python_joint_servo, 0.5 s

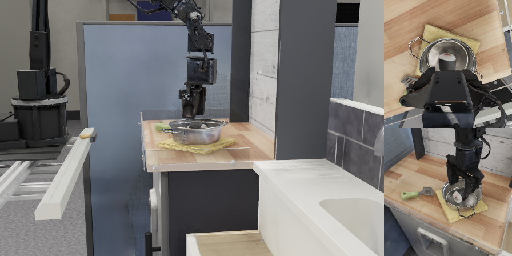R joints -8 6 31 1 55 14, 270 -39 63, -3 1 -100, -41 -91 1, 43. Camera 163 -786 178, 14 97 -19, 99 -14 0
arm.servo_j([-0.132, 0.108, 0.536, 0.016, 0.954, 0.240])
arm.gripper.move(0.043)

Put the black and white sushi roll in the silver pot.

arm.servo_j([-0.123, 0.016, 0.471, 0.005, 1.064, 0.264])
arm.gripper.move(0.044)
